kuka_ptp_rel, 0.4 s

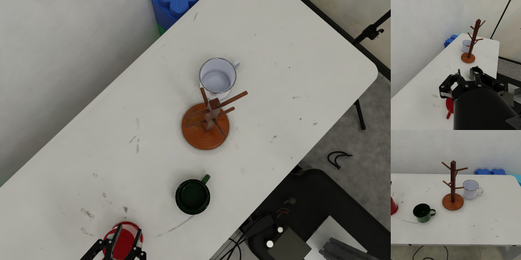R joints 88 -5 155 -108 -56 -89 -4, 391 255 248, 61 -58 -55, -68 -73 2, 41. Camera 433 70 914, 13 -7 -99, -47 -88 0

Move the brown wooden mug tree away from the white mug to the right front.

PTP_REL {A1 0.21, A2 14.97, A3 0.00, A4 -7.72, A5 -6.90, A6 9.82, A7 17.99}
GRIP(42.4)
